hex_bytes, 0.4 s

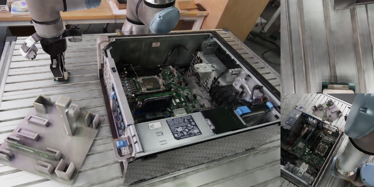R -228 472 497, 1 100 0, 19 0 -98, 46. Camera 489, 10 73 68, 99 -13 0

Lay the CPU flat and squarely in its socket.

9248DA35780A8037CDA7E
